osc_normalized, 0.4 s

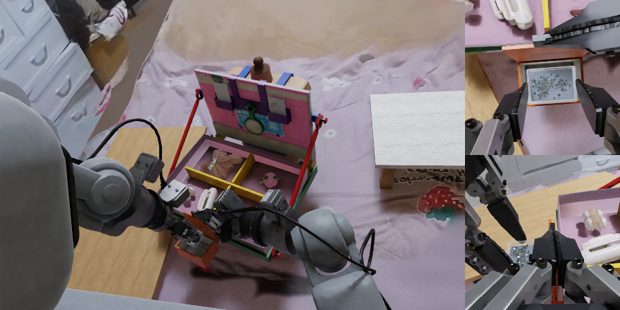R 367 104 215, 28 90 -32, 93 -33 -13, 5. L 329 123 191, 23 -7 -97, -35 -94 -1, 44. Camera 1 -193 860, 61 29 -74, 19 -96 -22

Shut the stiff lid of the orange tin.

[0.000, 0.000, 0.000, 0.000, 0.000, 0.000, 1.00, 0.007, -0.004, -0.015, 0.003, 0.000, 0.002, 1.00]
